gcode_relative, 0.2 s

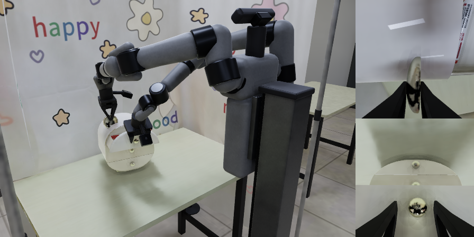R 370 225 198, 40 -11 -91, 24 97 -2, 43. L 531 253 257, -1 -8 -100, -95 30 -1, 16. Camera -587 808 694, 72 -61 -34, -64 -76 0

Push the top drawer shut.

T1 G91 G1 X22.8 Y-5.5 Z0.0 A0.0 B0.0 C0.0 S43.9
T2 G91 G1 X0.0 Y0.0 Z0.0 A0.0 B0.0 C0.0 S3.7
